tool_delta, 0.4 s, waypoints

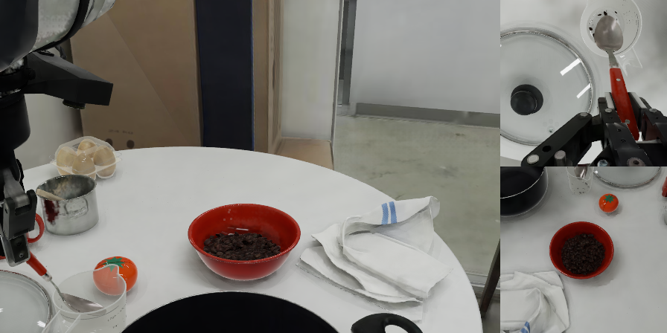R -235 307 469, 1 100 5, 66 3 -75, 16. Camera 485, 0 42 91, 100 0 0

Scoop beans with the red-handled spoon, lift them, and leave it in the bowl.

R494495407499494504484
